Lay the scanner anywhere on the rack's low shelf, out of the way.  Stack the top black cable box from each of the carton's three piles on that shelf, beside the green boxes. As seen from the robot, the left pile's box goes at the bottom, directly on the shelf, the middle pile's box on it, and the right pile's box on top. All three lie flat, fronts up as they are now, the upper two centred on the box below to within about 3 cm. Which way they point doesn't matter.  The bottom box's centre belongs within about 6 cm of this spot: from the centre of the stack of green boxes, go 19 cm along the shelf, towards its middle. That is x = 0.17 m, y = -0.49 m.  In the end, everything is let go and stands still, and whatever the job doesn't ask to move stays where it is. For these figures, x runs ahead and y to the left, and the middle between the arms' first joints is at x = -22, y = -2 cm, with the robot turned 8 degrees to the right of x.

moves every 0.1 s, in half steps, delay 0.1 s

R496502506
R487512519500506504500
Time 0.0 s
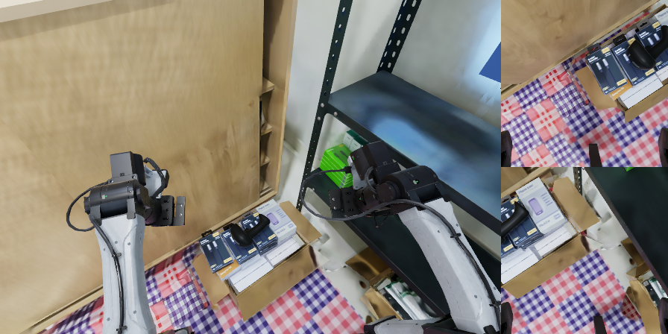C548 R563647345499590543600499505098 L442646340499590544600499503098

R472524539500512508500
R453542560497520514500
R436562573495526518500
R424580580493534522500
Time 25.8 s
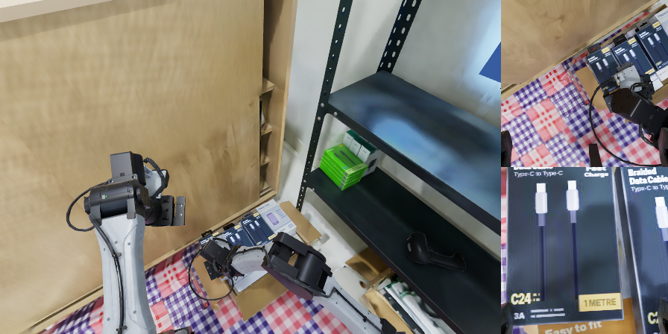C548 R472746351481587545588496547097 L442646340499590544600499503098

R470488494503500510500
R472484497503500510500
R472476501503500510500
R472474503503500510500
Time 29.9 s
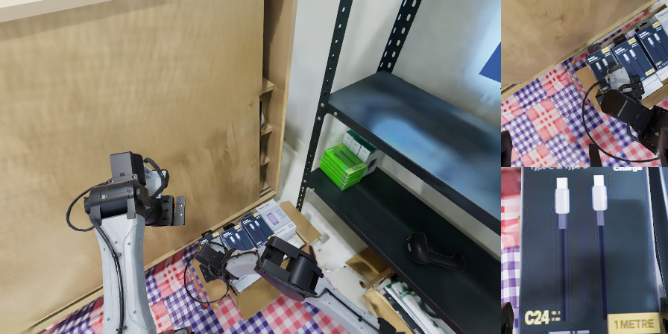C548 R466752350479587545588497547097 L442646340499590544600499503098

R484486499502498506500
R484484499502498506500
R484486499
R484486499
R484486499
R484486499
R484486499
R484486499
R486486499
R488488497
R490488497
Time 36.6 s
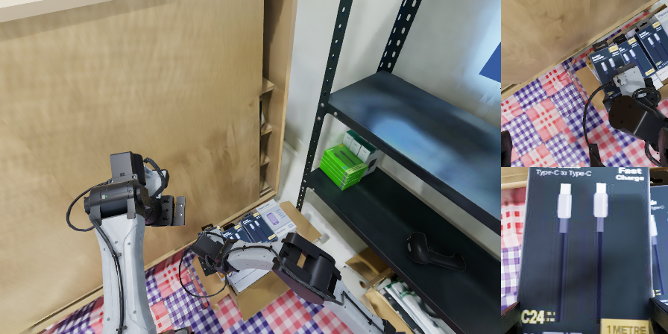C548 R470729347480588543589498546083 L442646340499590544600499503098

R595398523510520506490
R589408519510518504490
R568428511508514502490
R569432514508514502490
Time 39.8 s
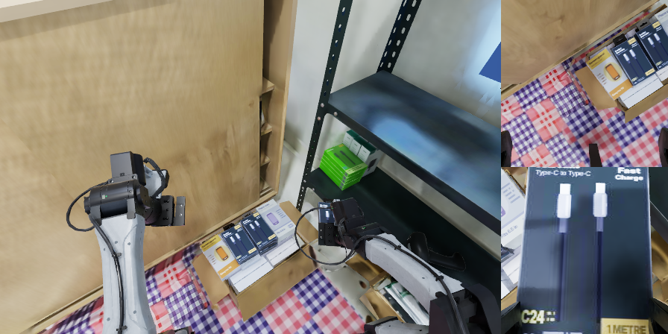C548 R567699354503586550600500493083 L442646340499590544600499503098

R568490509504502498490
R581490516504506498490
R557490513
R553492521504500498490
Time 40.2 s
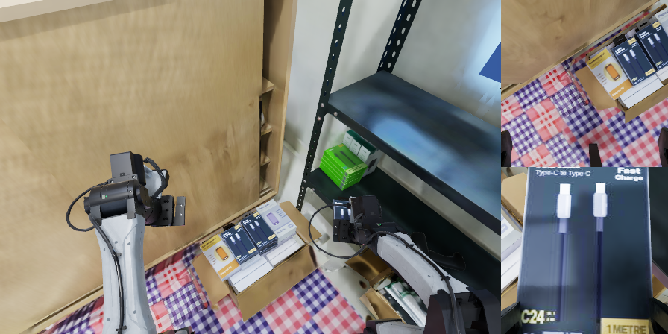C548 R579700355507587549599500487083 L442646340499590544600499503098

R558488535506500498490
R574486546506504498490
R554480541508502496490
R552480545508502496490
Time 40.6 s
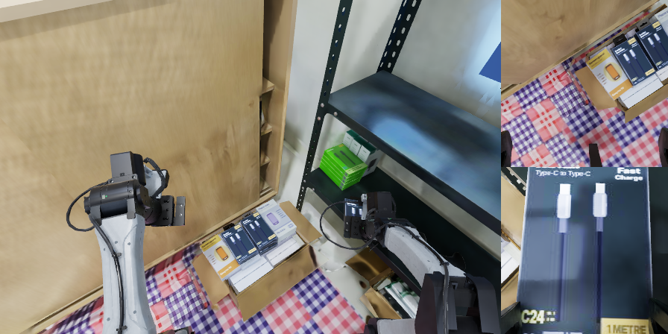C548 R590702359508588547598500482083 L442646340499590544600499503098

R555482553508502496490
R571484562508506496490
R554482547508504496490
R552484547508504496490
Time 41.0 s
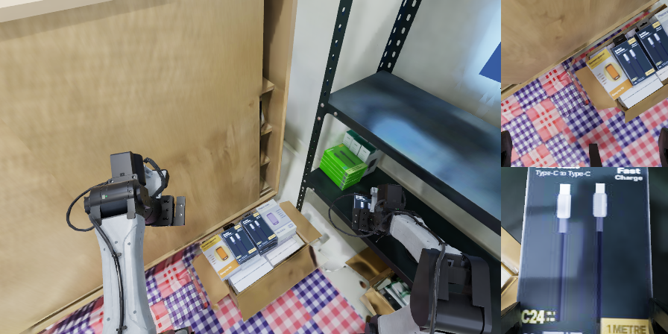C548 R599703366511588547597500478083 L442646340499590544600499503098

R554484551508504496490
R559486553508506496490
R542484536508504496490
R529490529508500496490
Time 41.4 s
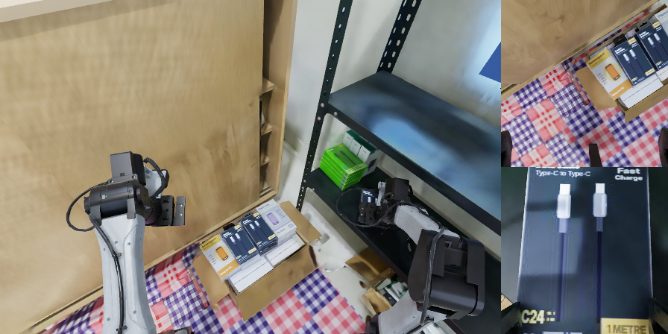C548 R607705373513588546596500473083 L442646340499590544600499503098

R523496527508498496490
R525502527506498496490
R519496519506500496490
R515492517506498496490
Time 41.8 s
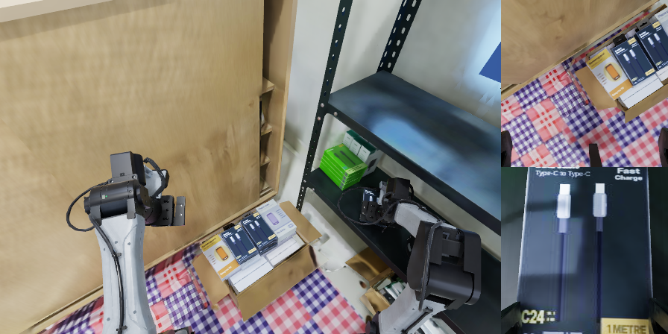C548 R609709376513588547596500473083 L442646340499590544600499503098

R513488517508498496490
R511494515506498496490
R511496513506498496490
R509498510
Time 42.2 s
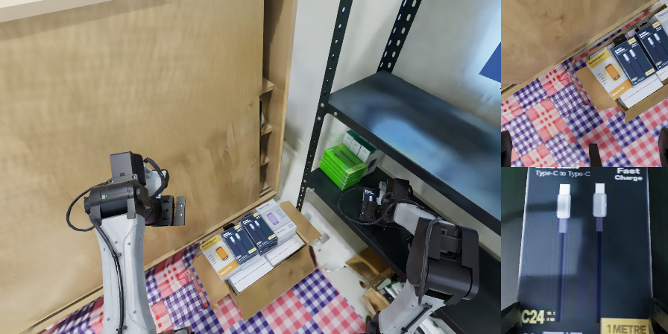C548 R610710377514587548596500473083 L442646340499590544600499503098

R510502506
R508500502
R506500498
R506498496
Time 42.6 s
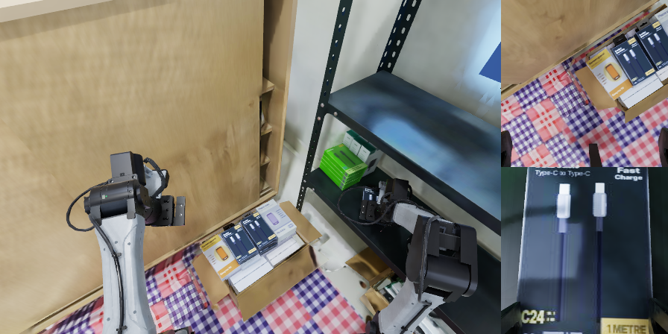C548 R611711379514586549596500473083 L442646340499590544600499503098

R506498496
R506498496
R506498496
R504498496
R504498496
R502498496
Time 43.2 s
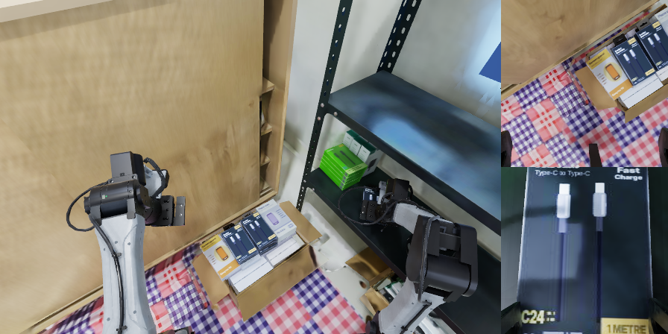C548 R611711379514586550596500473083 L442646340499590544600499503098

R502498496
R502498496
R502498496
R500498498
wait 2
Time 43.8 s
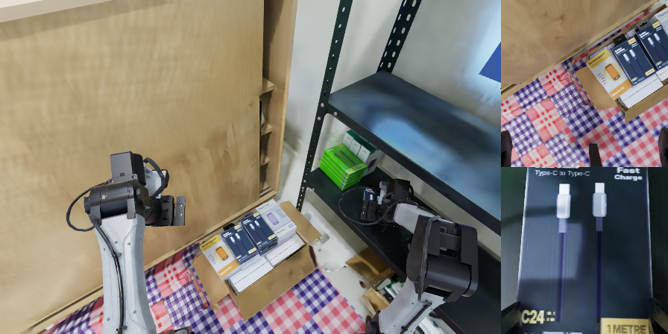C548 R611711379514586550596499473083 L442646340499590544600499503098

hold
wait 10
R500496498500500500515
R500496498500500500515
R500496498500500500513
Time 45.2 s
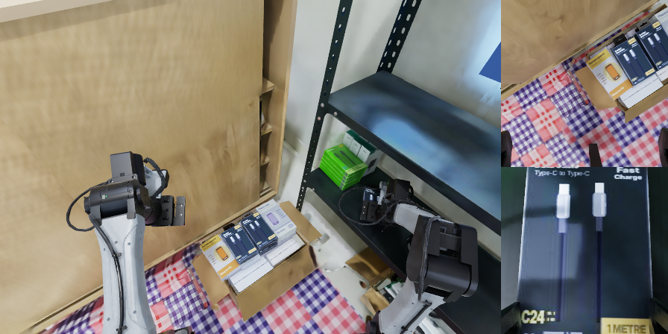C548 R611711379514586550596499474090 L442646340499590544600499503098

hold
hold
R502496502
R496472494
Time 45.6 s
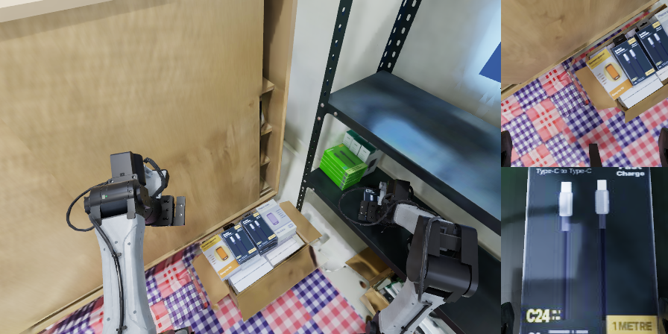C548 R611712378514586549596500474097 L442646340499590544600499503098

R493450486
R477418473504498498500
R462400464508496498500
R446424459508490498500
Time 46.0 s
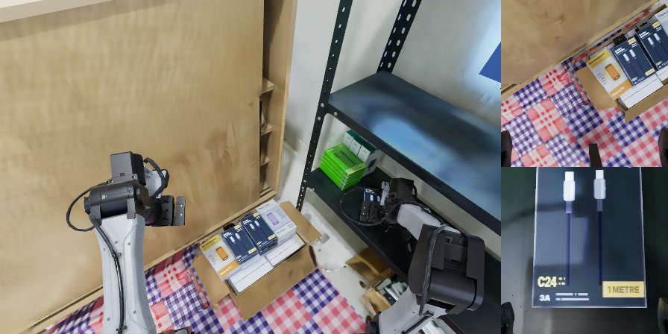C548 R609704373513587547597500474097 L442646340499590544600499503098

R434460459506486498500
R430494452500486500500
R450506465498490502500
R447504473500490500500
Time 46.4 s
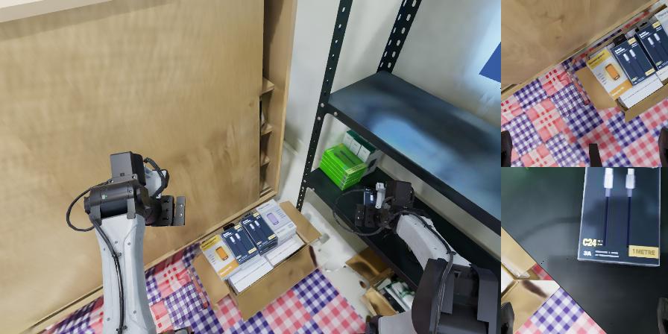C548 R598696365510585551598499483097 L442646340499590544600499503098

R437504475502488500500
R424506468502486500500
R447504479502492500500
R448508489502494500500
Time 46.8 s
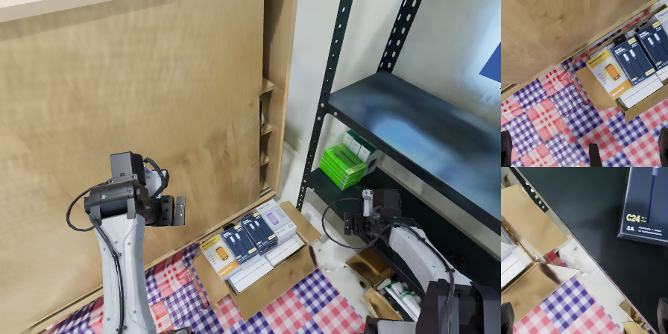C548 R587697360503585553600500493097 L442646340499590544600499503098

R440516495500492500500
R424520496502490500500
R446514499
R448516503502496500500
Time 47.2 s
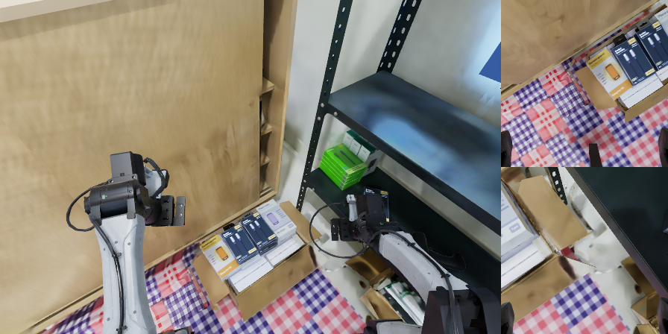C548 R575699358498585553600501502097 L442646340499590544600499503098

R443518509502496498500
R427526512502492498500
R450532507496496498500
R452538508494496498500
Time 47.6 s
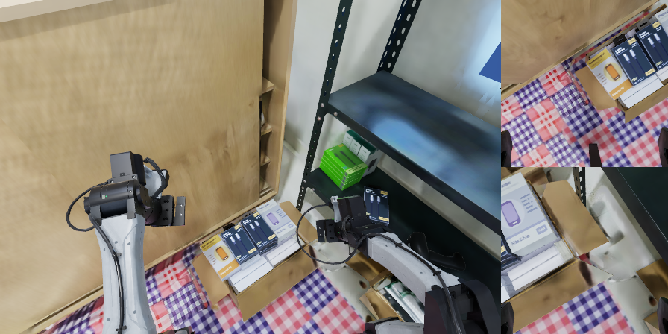C548 R564700359493583556599501511097 L442646340499590544600499503098

R445538513498496498500
R429540516498492498500
R449534511
R449530515498496498500
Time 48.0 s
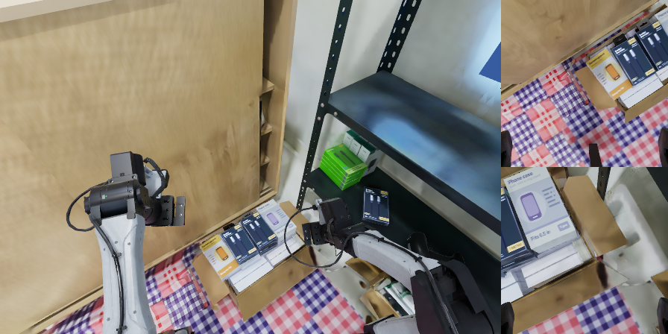C548 R554705360490584554598501518097 L442646340499590544600499503098

R439524527502494500500
R422526530502490500500
R440514529504496500500
R438512533506496500500
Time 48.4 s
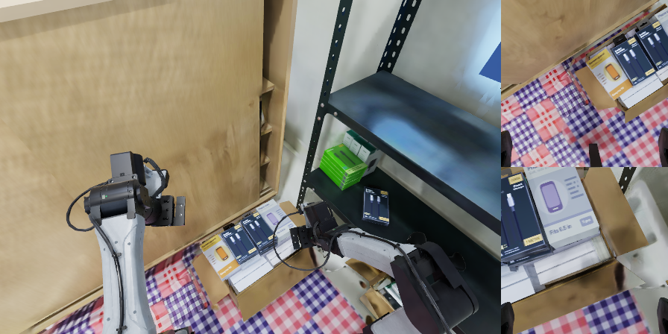C548 R544711360486585552597501525097 L442646340499590544600499503098

R430514535506494500500
R416522536504490500500
R438518529504494500500
R438516531504494500500
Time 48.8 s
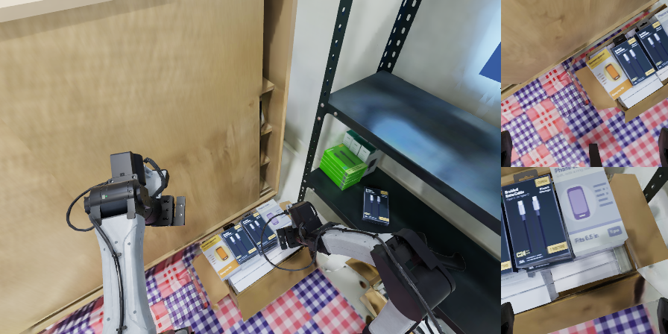C548 R533714363482584551595501532097 L442646340499590544600499503098

R428518532506494500500
R412524536506490500500
R435520527504494500500
R437522527504494500500
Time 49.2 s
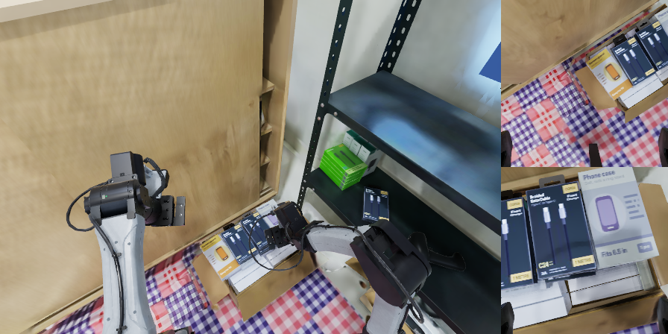C548 R522718365478583551592500539097 L442646340499590544600499503098

R428524530504492500500
R412530532504488500500
R433526525504490500500
R435530523504490500500
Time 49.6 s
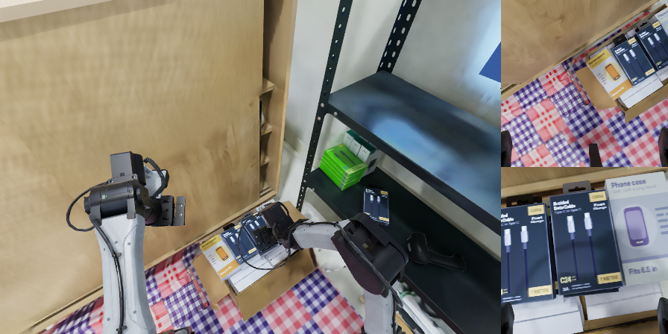C548 R512722367475583550590500545097 L442646340499590544600499503098

R429538522504490500500
R415548522504486500500
R433540515502490500500
R437544513502494500500
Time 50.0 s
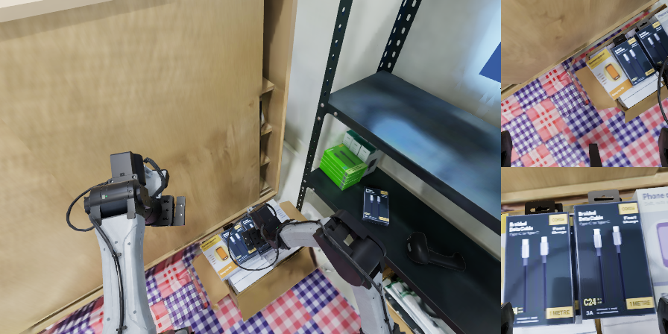C548 R502727369472583549587500550097 L442646340499590544600499503098

R437546517
R435552515
R445550509
R463536512
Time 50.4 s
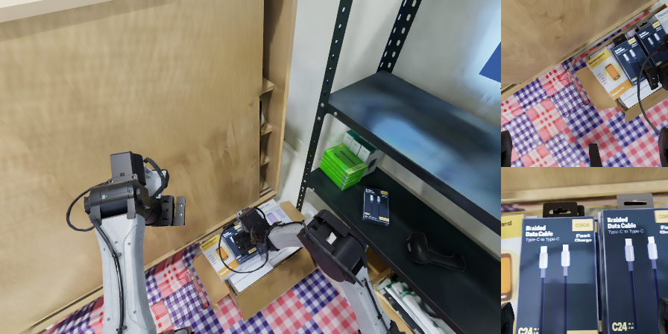C548 R493734370470583547584500554097 L442646340499590544600499503098

R467528514504506500500
R471528515504506500500
R471530513504506500500
R475530511502506500500
